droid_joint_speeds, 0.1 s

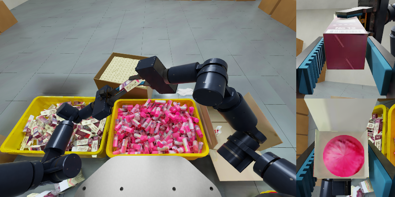R joints 148 -107 44 87 35 -74 -101, 543 56 610, 40 76 -52, 4 -58 -81, 35. L joints -110 -108 75 -63 -102 90 96, 532 110 569, 16 -82 55, -99 -14 8, 34. Torso joints 94. Base. Camera 154 0 989, 61 0 -79, 0 -100 0

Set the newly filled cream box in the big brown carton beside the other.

[0.00, 0.00, 0.00, 0.00, 0.00, 0.00, 0.00, 0.68, 0.00, 0.00, 0.00, 0.00, 0.00, 0.00, 0.00, 0.24, 0.000, 0.000, 0.000, 0.00]
